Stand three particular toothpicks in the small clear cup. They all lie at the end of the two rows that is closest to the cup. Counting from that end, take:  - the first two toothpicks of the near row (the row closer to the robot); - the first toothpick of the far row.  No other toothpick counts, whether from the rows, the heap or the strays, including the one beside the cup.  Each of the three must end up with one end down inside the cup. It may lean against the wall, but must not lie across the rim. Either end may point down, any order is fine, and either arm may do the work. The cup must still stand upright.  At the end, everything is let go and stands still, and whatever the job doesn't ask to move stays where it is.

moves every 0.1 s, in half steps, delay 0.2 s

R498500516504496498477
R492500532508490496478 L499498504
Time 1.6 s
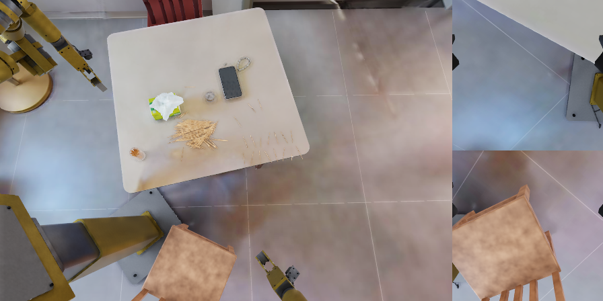C575 R539706205503600505564502423092e530656152 L376707375502600499564498423090e331661388

R482504570516480492485 L498498506
R475506603523470490500e495506506 L499498504
R467512622529464490500e492514504
R469516626531462486500
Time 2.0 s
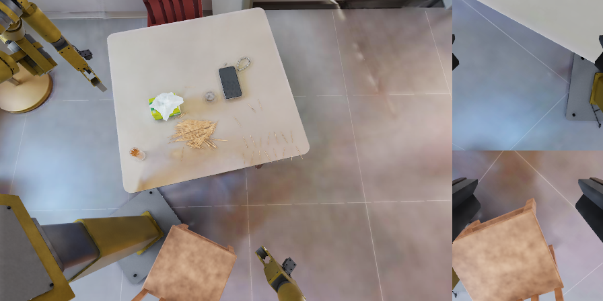C575 R538707216506599514571506430068e529657154 L376707375502600499564498423090e331661388

R465524631531462486500
R462528628530462488500
R460532627530462488500
R462534625530462488500
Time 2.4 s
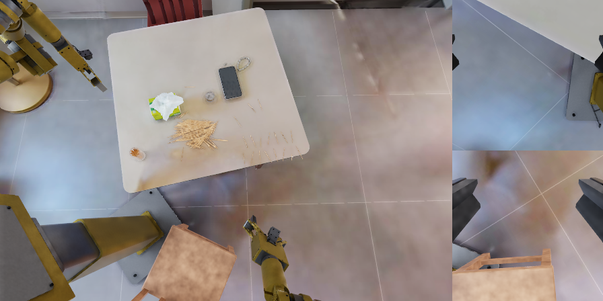C575 R533710244509592538588511454068e526663155 L376707375502600499564498423090e331661388

R460540624529462490500
R460542624529464490500
R462544618529466490500
R462544613527466491500
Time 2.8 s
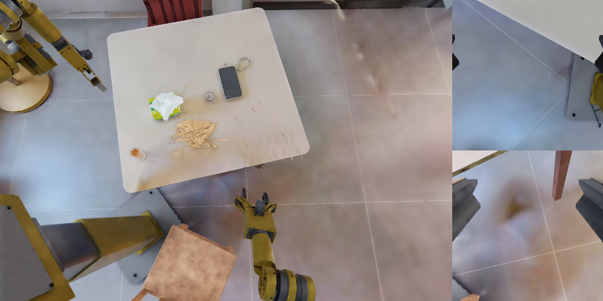C575 R526716271504580560598508483068e518673157 L376707375502600499564498423090e331661388

R468538592522472495500
R473530576518478496500
R481518549512486497500
R486510530508492499500
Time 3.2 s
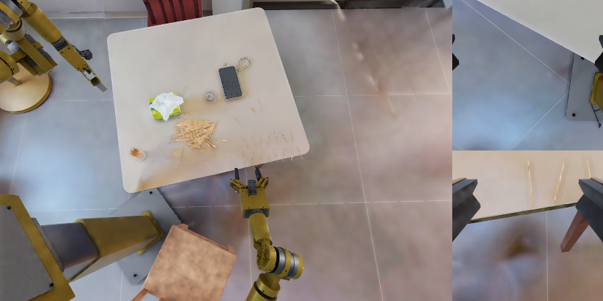C575 R521724293494568573600501507068e511680161 L376707375502600499564498423090e331661388

R493502515506496499500
R496500505
R499496502
R499496502
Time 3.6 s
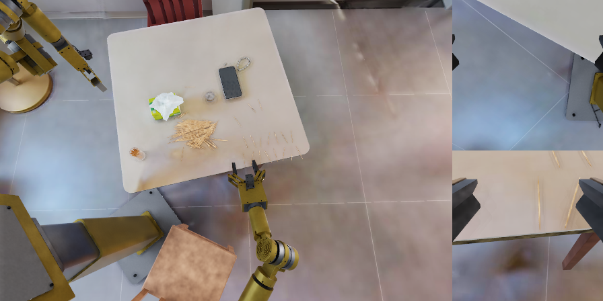C575 R519727298491565576599499512068e508681164 L376707375502600499564498423090e331661388

R499496502
R499494502
R499494502
R499496502
R499496502
R499496502
R499496502
R499494502
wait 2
R502500504500500500460
R503500505500500500460
R503502512500500500460
R505504517500498500462
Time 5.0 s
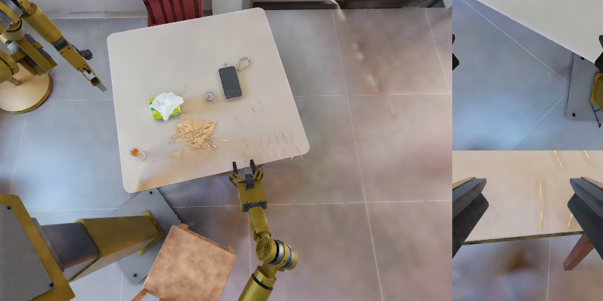C575 R519727299491565576599500512047e507681164 L376707375502600499564498423090e331661388

R505508522500498500479
R509512525500500500494
R504514521
R502516517
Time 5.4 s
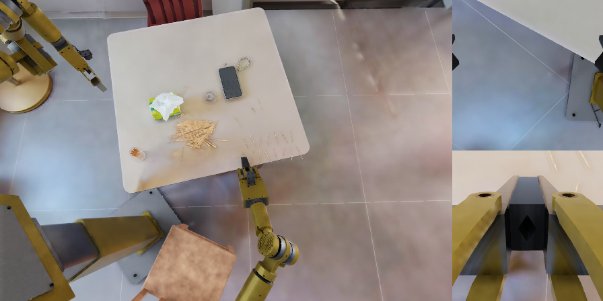C575 R520729302490565575599500513000e507681168 L376707375502600499564498423090e331661388

R501516508
R499512504
R499508502
R500506500
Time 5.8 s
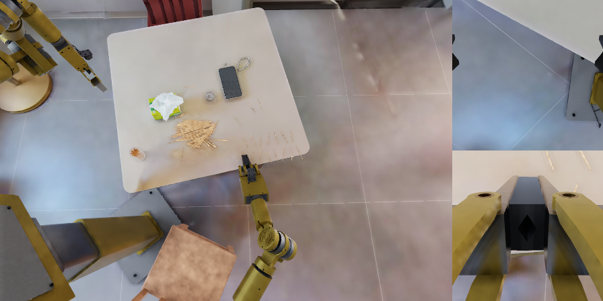C575 R521732305491565576599499513000e505680171 L376707375502600499564498423090e331661388

hold
hold
hold
hold
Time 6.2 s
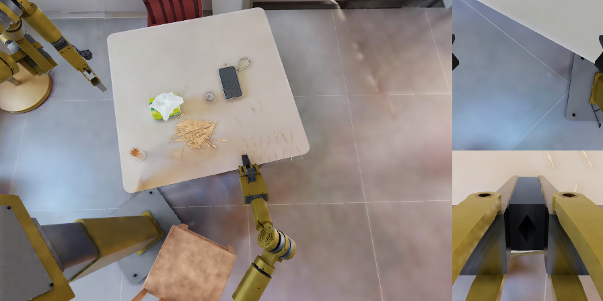C575 R521733305491565576599499513000e505681171 L376707375502600499564498423090e331661388

R499502502
R500504500
hold
R500502500
R500504500
R500504500
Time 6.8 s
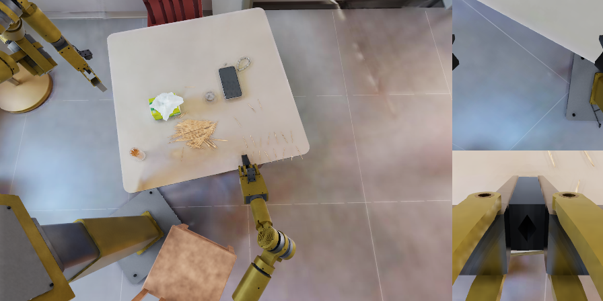C575 R521734305491565576599499513000e505681171 L376707375502600499564498423090e331661388

R500504500
R500504500
R500506500
R499506502
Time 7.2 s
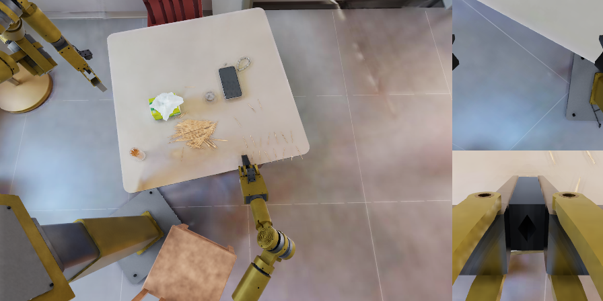C575 R521735305491565576599499513000e505681171 L376707375502600499564498423090e331661388

R500504500
R498504499
R500506500
R500508500
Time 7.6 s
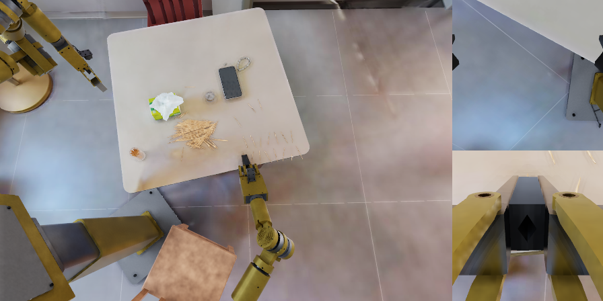C575 R521735305491564576599499513000e504681171 L376707375502600499564498423090e331661388

R500500500
R500500500
R500500500
R500498500
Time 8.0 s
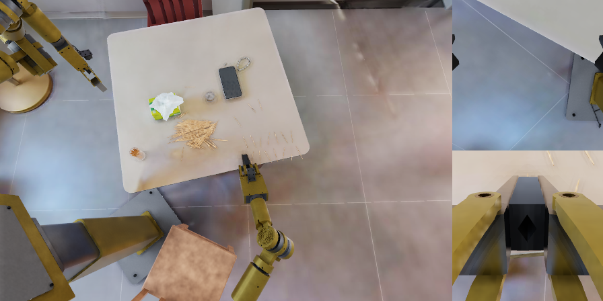C575 R521735306491564576599499513000e504681171 L376707375502600499564498423090e331661388

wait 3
R501502496
R501504493500498500500
R502506484500494500500
R506504477500490500500
R508504473500490500500
R510502475500492500500
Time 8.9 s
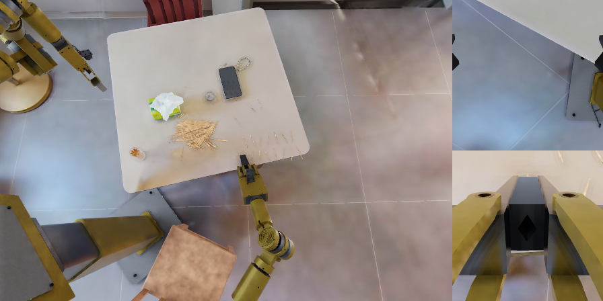C575 R520735304487564576599500517000e505681170 L376707375502600499564498423090e331661388

R508502481
R506502487500496500500
R502490491
R502478497
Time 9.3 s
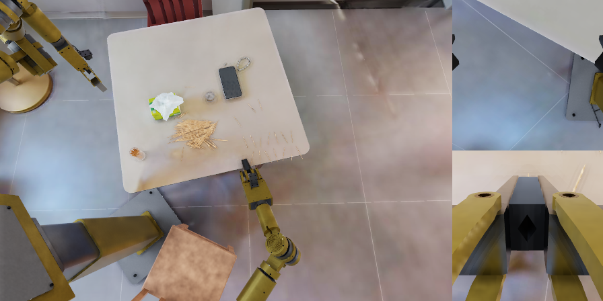C575 R521735300483563576598500522000e507680168 L376707375502600499564498423090e331661388

R503474500500500500522
R502474501500502500522
R502484501500502500518
R502496501
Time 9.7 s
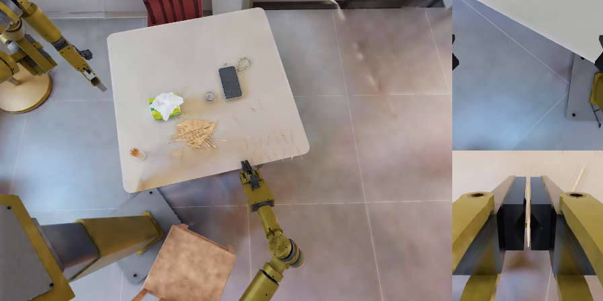C575 R521733299482564575597501522011e508680168 L376707375502600499564498423090e331661388

hold
hold
hold
hold
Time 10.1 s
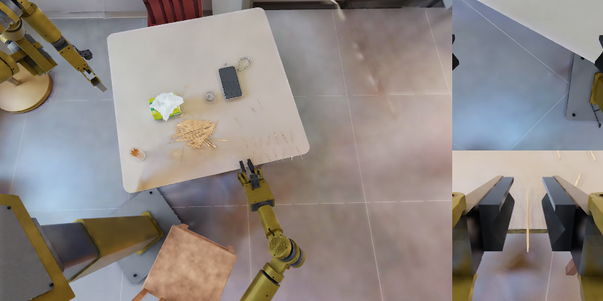C575 R521731299483564575598501522020e508679167 L376707375502600499564498423090e331661388

R502500491
R504500485
R507510475
R508514468500500497500
R508524471
R506532477
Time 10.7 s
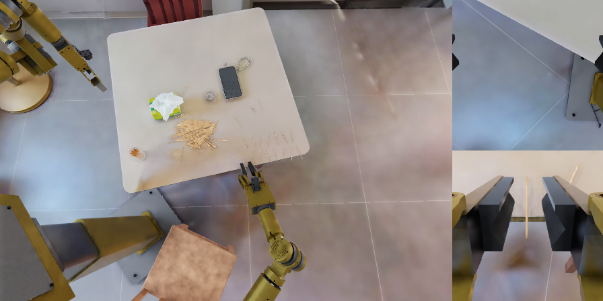C575 R522732296483564575598500522020e509680165 L376707375502600499564498423090e331661388

R501532486
R501530493
R500520497
R497512500
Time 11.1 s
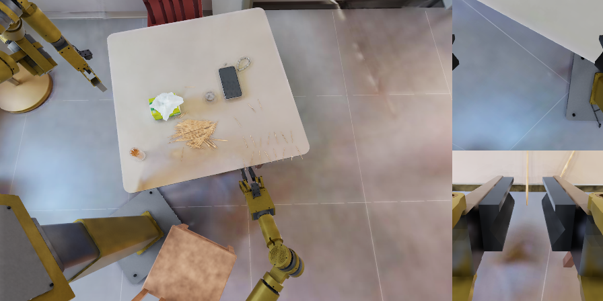C575 R523737292484564575597498523020e508682161 L376707375502600499564498423090e331661388

R499506502
hold
hold
hold
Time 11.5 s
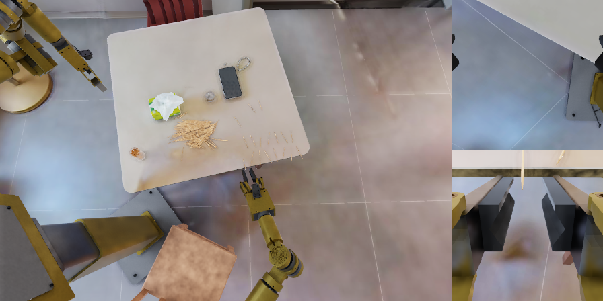C575 R524739291484565575598499522020e508682161 L376707375502600499564498423090e331661388

hold
R500500500500498500479
R500500500500498500479
R500500500500500500489
hold
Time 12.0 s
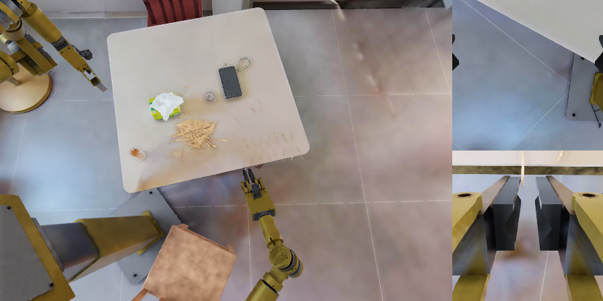C575 R524740291484565574597499523006e508682161 L376707375502600499564498423090e331661388

hold
hold
R501492498
R501484496
R502472497
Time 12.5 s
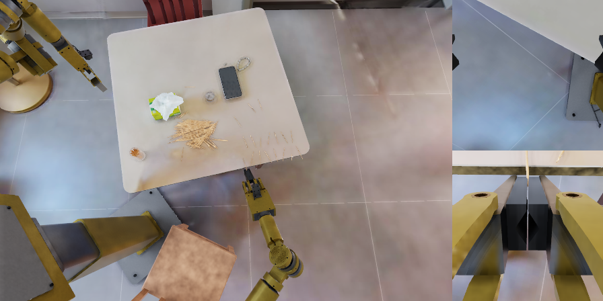C575 R524740291483565574597499523001e508682161 L376707375502600499564498423090e331661388

R501462498
R503474500
R504492501
hold
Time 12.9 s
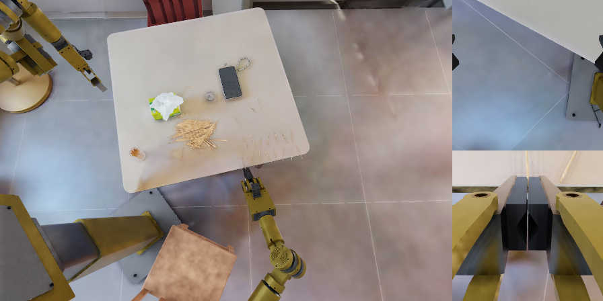C575 R523734291483564575597500523001e509681160 L376707375502600499564498423090e331661388

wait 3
R495490503498506506499
R489480507496512512499
R470462515490522523499
R454450520485534532499
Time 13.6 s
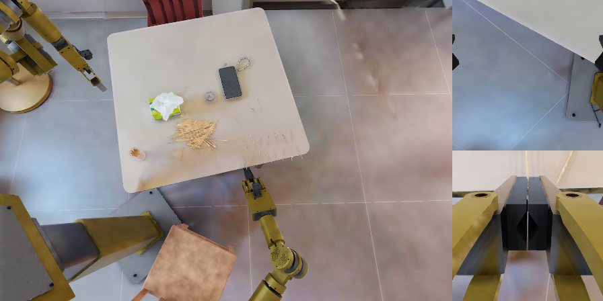C575 R523733291484565574598503519001e509681161 L376707375502600499564498423090e331661388

R428436527482544539499
R405434527479552549499
R391436528479552549499
R388442526479552549499
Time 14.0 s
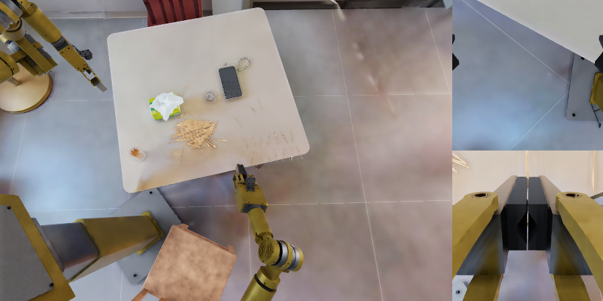C575 R513724294487571569594531486001e508679167 L376707375502600499564498423090e331661388

R383446525479552552499
R380450525479552552499
R377454523479552552499
R374458520479552552500
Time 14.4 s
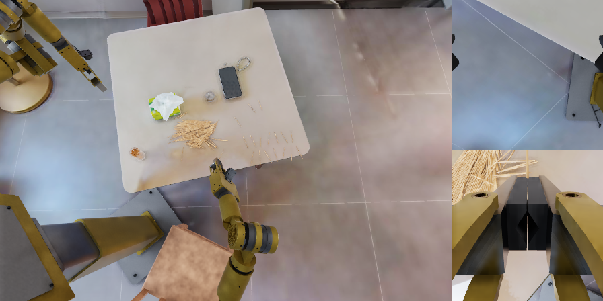C575 R490714297486578561560556443000e499678183 L376707375502600499564498423090e331661388

R372462516478554554500
R371464515478554554500
R370468512478552554500
R370474509479552555500
